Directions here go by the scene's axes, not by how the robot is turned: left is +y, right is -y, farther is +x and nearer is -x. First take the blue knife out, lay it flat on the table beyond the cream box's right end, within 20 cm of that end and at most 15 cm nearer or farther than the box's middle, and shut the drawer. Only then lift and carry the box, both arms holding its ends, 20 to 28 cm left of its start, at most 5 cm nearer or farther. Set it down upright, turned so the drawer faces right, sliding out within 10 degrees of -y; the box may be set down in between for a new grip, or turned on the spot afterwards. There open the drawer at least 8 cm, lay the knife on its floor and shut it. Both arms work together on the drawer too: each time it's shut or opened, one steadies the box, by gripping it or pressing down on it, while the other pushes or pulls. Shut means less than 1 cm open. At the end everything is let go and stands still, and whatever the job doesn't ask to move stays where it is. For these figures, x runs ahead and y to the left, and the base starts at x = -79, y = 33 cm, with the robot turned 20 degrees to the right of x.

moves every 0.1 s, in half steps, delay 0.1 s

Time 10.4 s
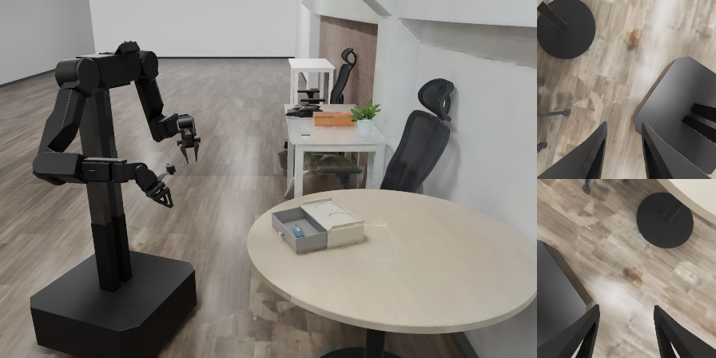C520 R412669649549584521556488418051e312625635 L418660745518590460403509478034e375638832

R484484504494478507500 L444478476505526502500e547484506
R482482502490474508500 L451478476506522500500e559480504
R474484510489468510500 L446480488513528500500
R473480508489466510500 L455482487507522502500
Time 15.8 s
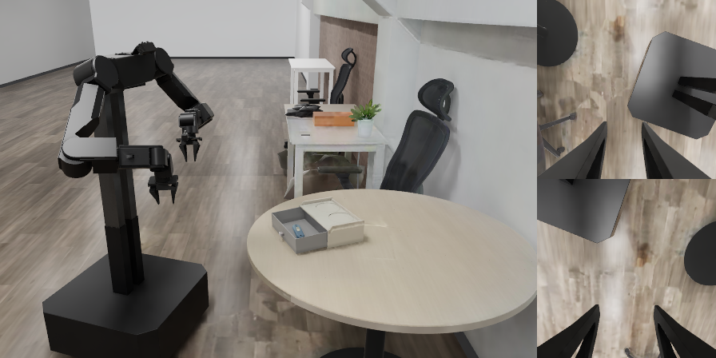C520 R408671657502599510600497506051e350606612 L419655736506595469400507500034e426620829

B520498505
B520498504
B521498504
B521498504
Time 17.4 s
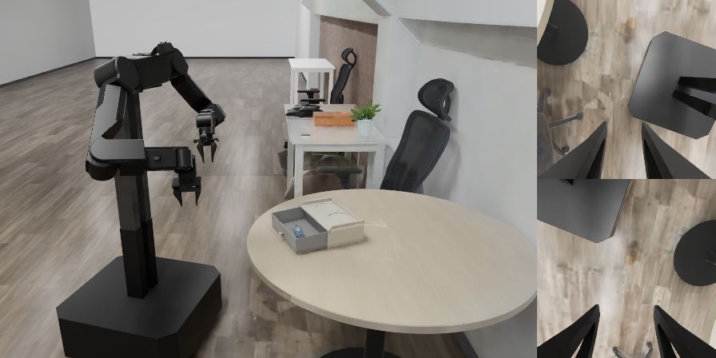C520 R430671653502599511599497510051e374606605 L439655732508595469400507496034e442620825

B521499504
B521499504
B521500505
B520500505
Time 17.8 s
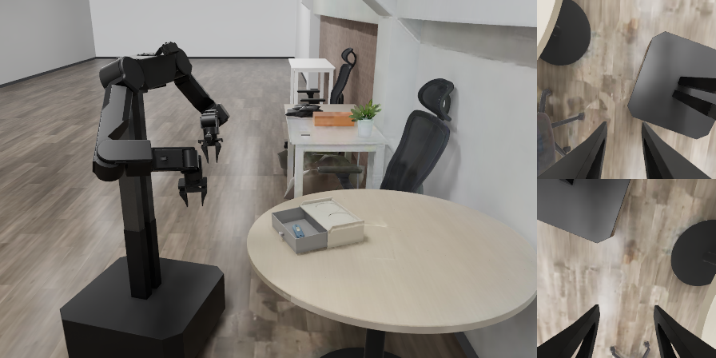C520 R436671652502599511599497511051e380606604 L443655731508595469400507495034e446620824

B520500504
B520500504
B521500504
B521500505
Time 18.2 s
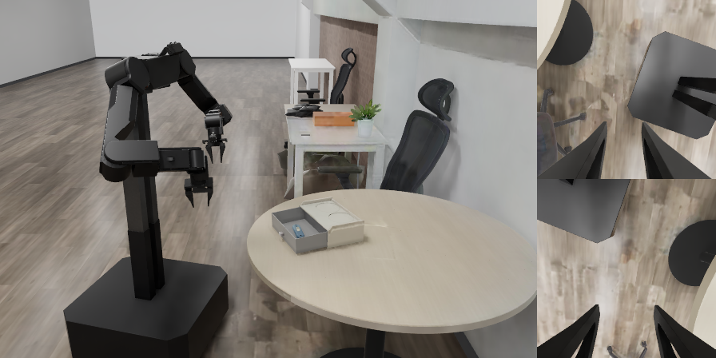C520 R441671651502599511599497512051e386606602 L448655730508595469400507494034e450620824

B521500505
B521500505
B521500504
B521500504
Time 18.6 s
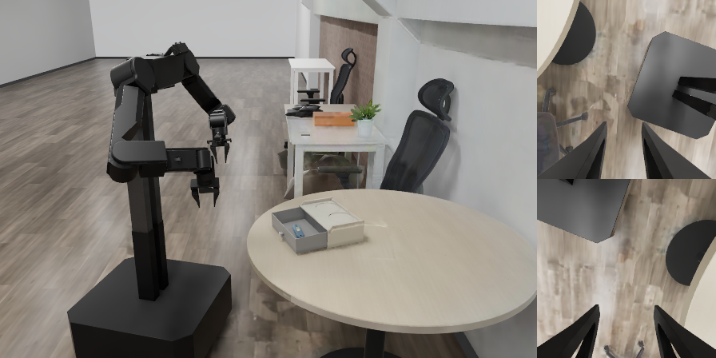C520 R447671651502599511599497513051e392606601 L453655730508595469400507493034e454620823

B521500504
B521500505
B521500505
B521500505
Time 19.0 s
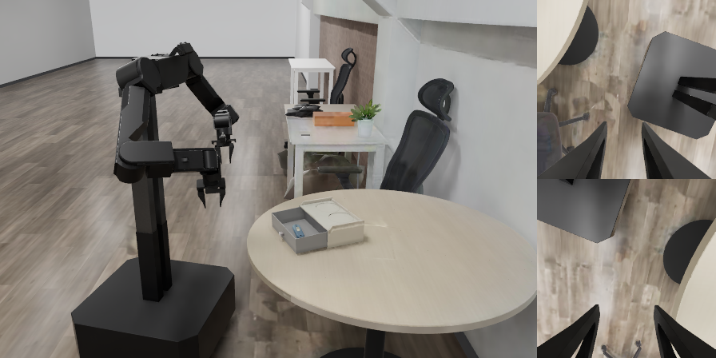C520 R453671650502599511599497514051e398606600 L458655729509595469400507493034e458620822

B521500505
B520500504
B520500504
B520500504
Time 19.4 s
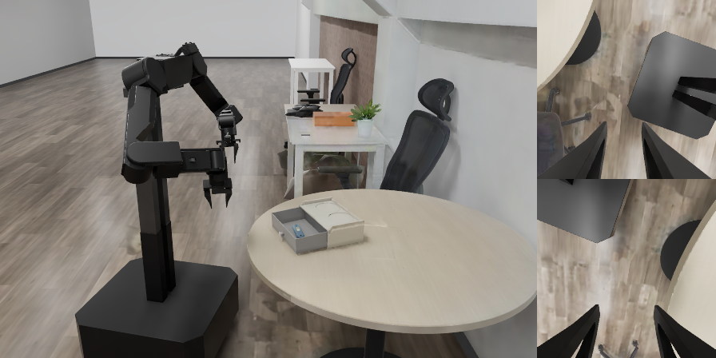C520 R458671649501599511599497515051e404606599 L463655728509595469401507492034e462620822

B521500504
B521500505
B521500505
B521500505
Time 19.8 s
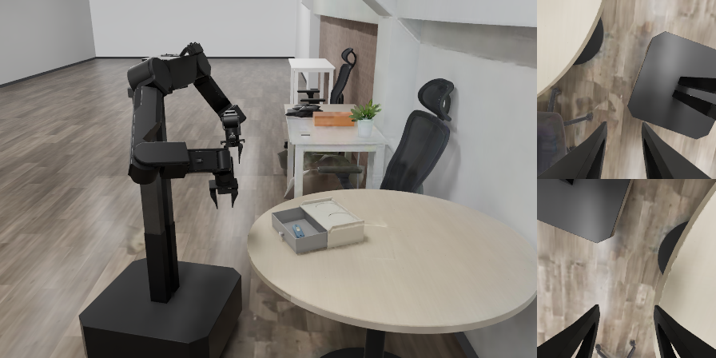C520 R464671649501599511599497516051e410606597 L468655728509595469401507491034e466620821

B521500504
B521500504
B521500504
B521500504
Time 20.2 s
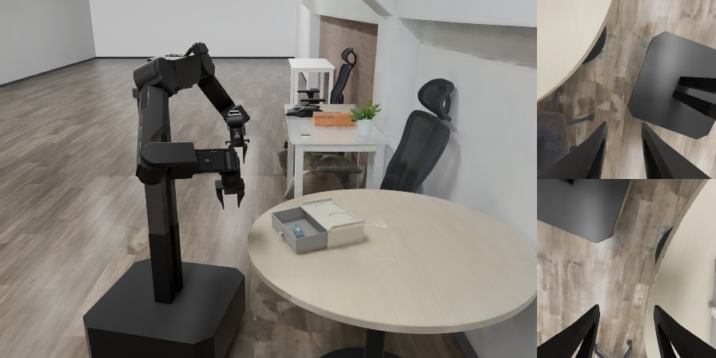C520 R469671648501599511599497517051e416606596 L473655727510595469401507490034e470620820

B521500505
B521500505
B521500505
B521500504
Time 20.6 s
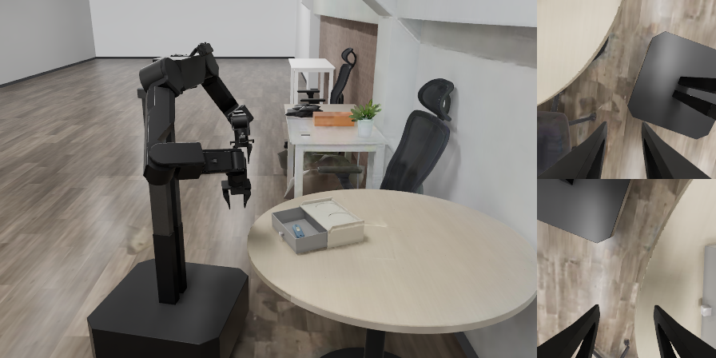C520 R475671647501599511598497518051e422606595 L478655727510595470401507489034e474620820

B521500504
B520500504
B520500504
B520500505
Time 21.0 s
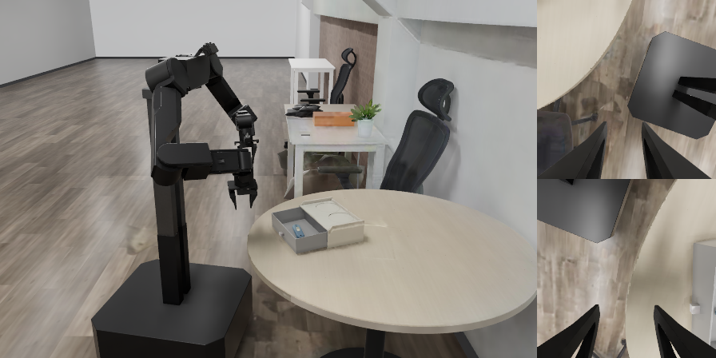C520 R481671647501599511598497518051e429606594 L482655726510595470401507488034e478620819

B521500505
B521500504
B521500504
B521500504
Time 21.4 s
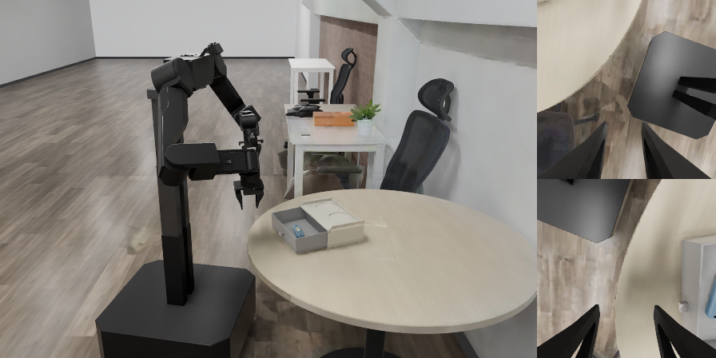C520 R486671647501599511598497519051e435606593 L487655726510595470401507487034e482620819

B521500505
B521500505
B521500505
B521500504
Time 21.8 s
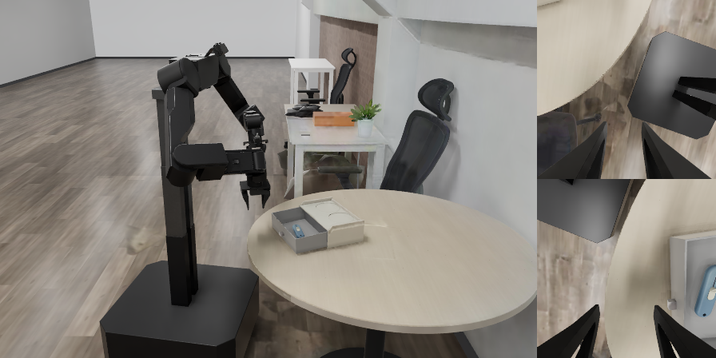C520 R492671646501599511598497520051e441606593 L492655725511595470401507486034e486620819

B521500504
B521500504
B521500504
B521500505
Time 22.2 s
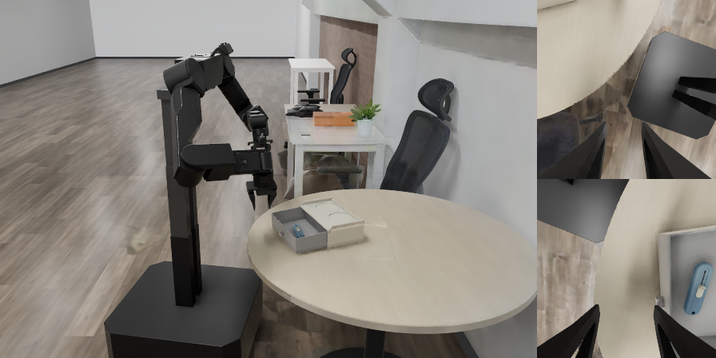C520 R498671646501599511598497521051e447606592 L497655725511595470401507485034e490620818

B521500505
B521500505
B520500504
B520500504
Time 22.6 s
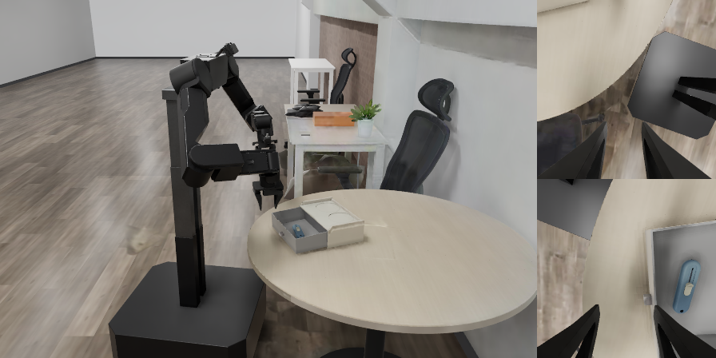C520 R503671646501599511597497522051e453606591 L502655725511595470401507484034e494620818

B520500504
B521500504
B521499505
B521499505
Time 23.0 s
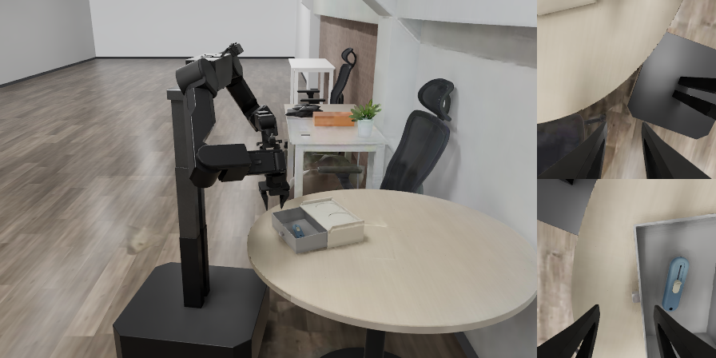C520 R509671645501599511597497523051e459606590 L507655724511595470402507483034e498620817

B521499505
B521500504
B521500504
B521500504
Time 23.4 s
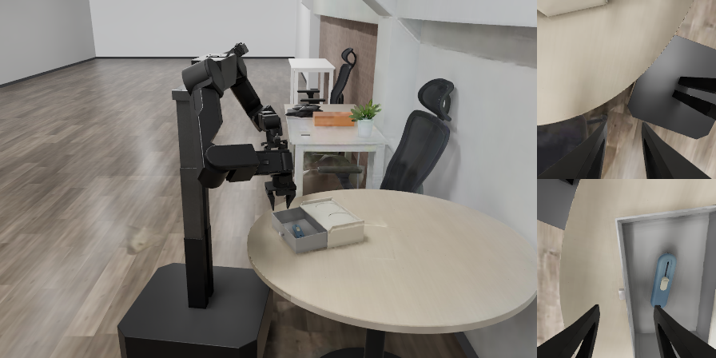C520 R514671645500599511597497524051e465606590 L512655724512595470402507482034e502620817

B521500505
B521500505
B521500505
B521500505
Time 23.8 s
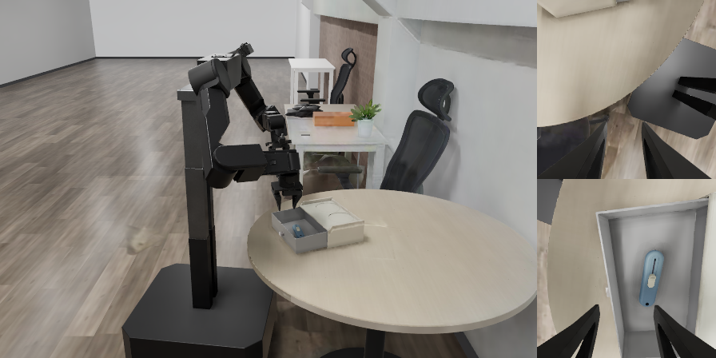C520 R520671645500599511597497525051e471606589 L517655724512595470402507482034e506620817

B521500504
B521500504
B516500503
B511500502
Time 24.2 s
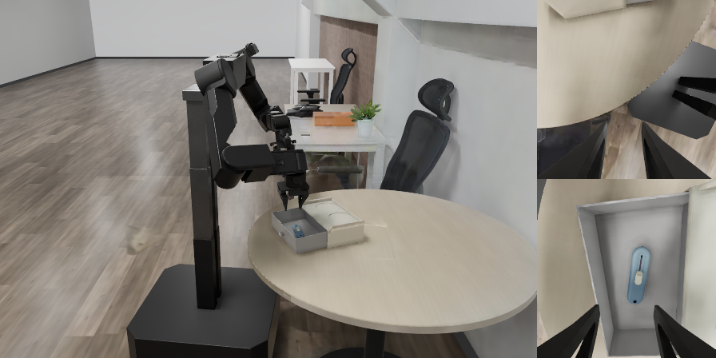C520 R526671645500599511597497526051e477606589 L522655724512595470402507481034e510620817

B506500501
hold
hold
hold
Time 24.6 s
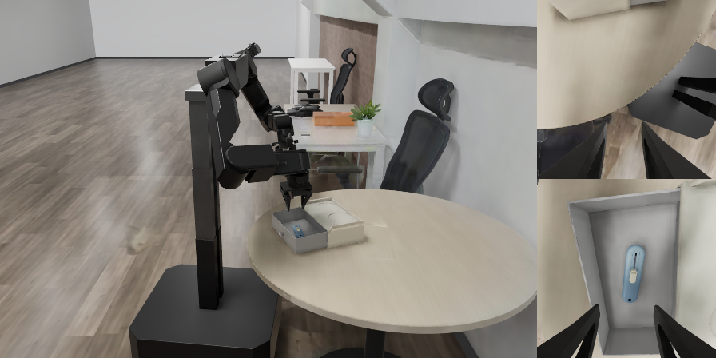C520 R527671645500599511597497526051e480606588 L523655724512595470402507480034e511620816

hold
R506514501500502500500
R512530503500506500500
R511548507500506502500
R504552514
R491552511502504504500e504514514
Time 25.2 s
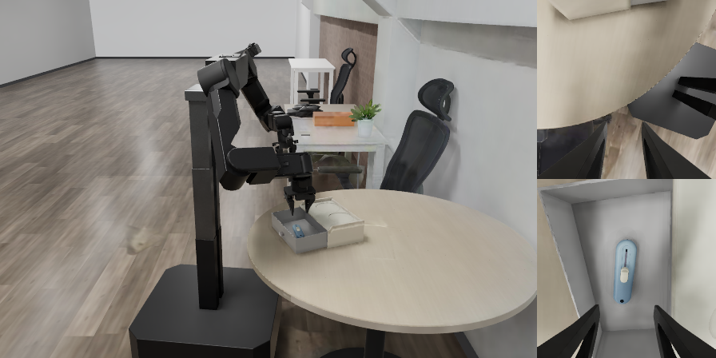C520 R531676644503599510597495524051e481609590 L523655724512595470402507480034e511620816

R489544507500504504500e505506505
R486528500
R496520498
R498520502
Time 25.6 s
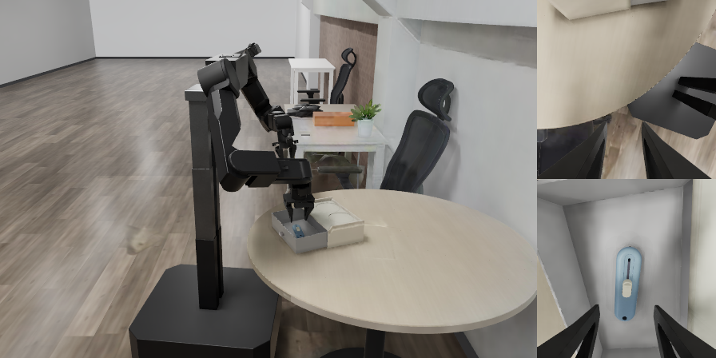C520 R530683645501599510597497522051e481611592 L523655724512595470402507480034e511620816

R495522507
R493522509
R493522509
R491522509
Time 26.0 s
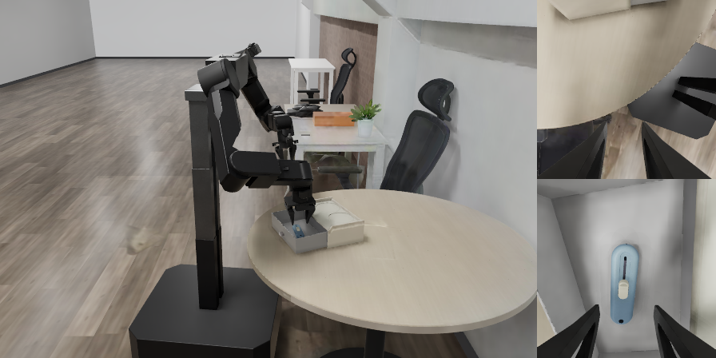C520 R532686644502599510597496522051e482611592 L523655724512595470402507480034e511620816

R489522509
R487516510e504500503
R487512508e502498502
R488506503
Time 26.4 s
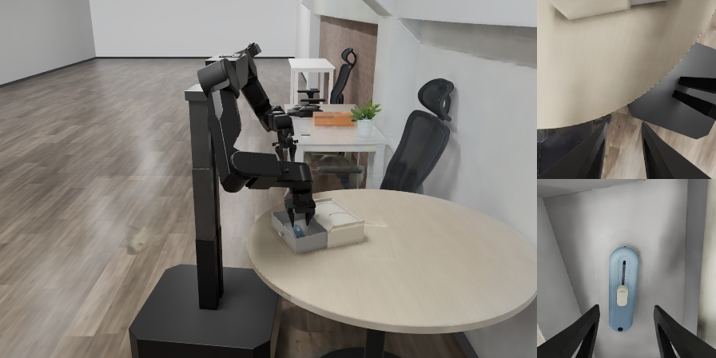C520 R531688645502599510597496522051e482612593 L523655724512595470402507480034e511620816

hold
hold
R498510500
R498520500
R498526500
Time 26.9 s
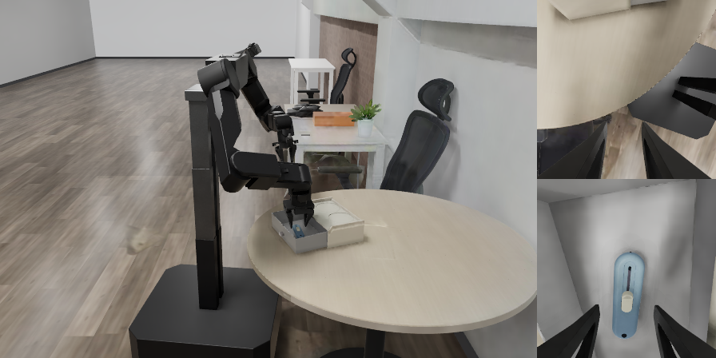C520 R531690645501599511598497522051e482612593 L523655724512595470402507480034e511620816

R495526507
R495522511
R495518509
R495516509
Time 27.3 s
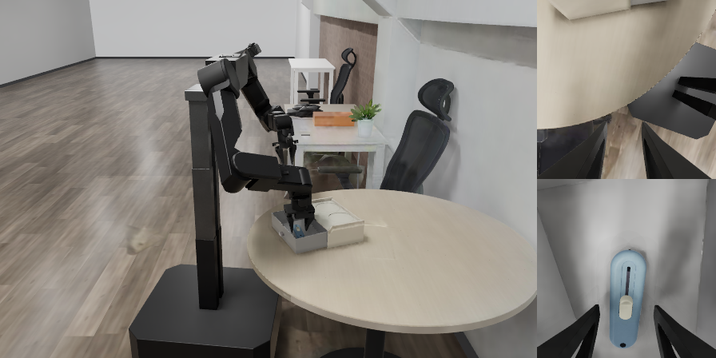C520 R531693644501599510598497522051e483613594 L523655724512595470402507480034e511620816

R495514509
R495510509500498502460
R495506509500498502460
R495504509502500500463
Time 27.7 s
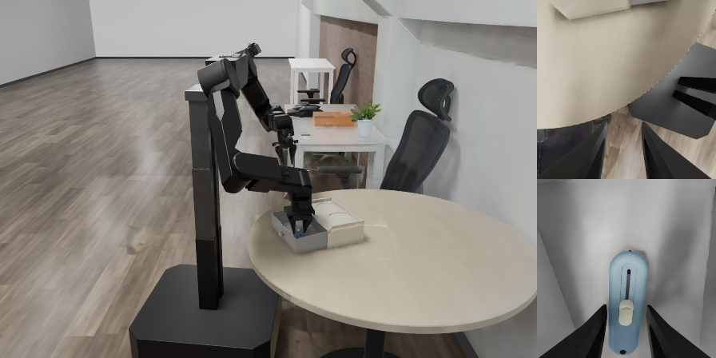C520 R531695644501599510598497521033e483613594 L523655724512595470402507480034e511620816

R495504509502500500471
R495504507500498500471
R495502507500498500471
R495488507
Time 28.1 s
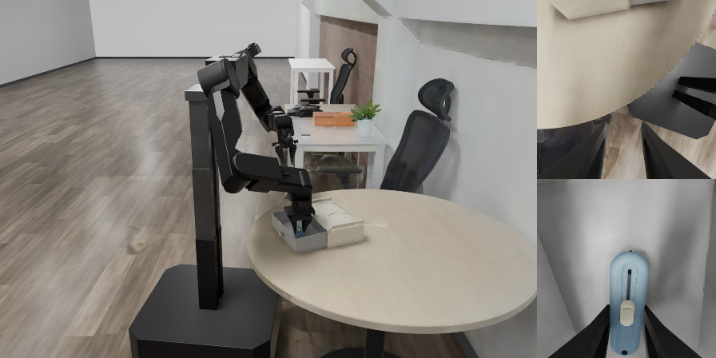C520 R531695644501599510598496521030e483613595 L523655724512595470402507480034e511620816

R495472507
R495444507
R502422502
R505408491
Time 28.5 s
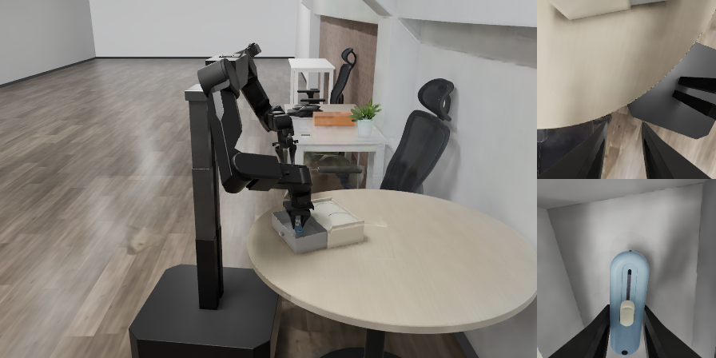C520 R530689647499599511598498522030e483613594 L523655724512595470402507480034e511620816

R508400483
R516406484499500494490
R522414485499500492490
R513448488499500494490
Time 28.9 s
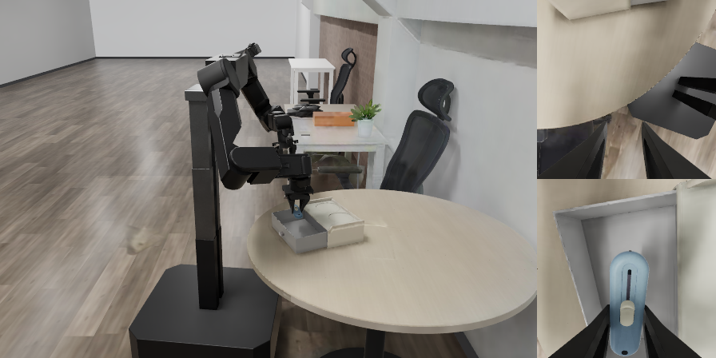C520 R529674647498599512598499522030e482607590 L523655724512595470402507480034e511620816

R507474489
R503488490
R503488490
R505488489
R505488489
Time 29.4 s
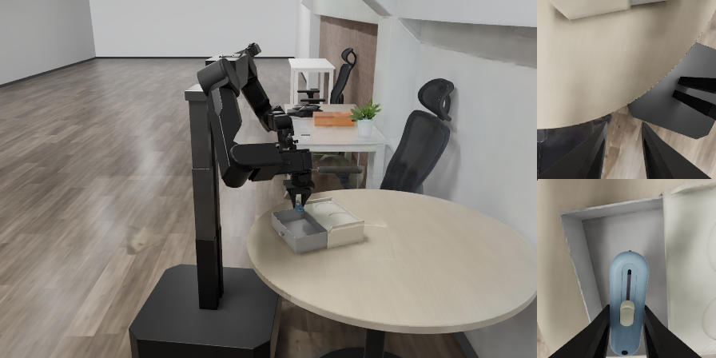C520 R530670647500599512598498522030e483605588 L523655724512595470402507480034e511620816

R505490491
R505492495
R504496498
hold
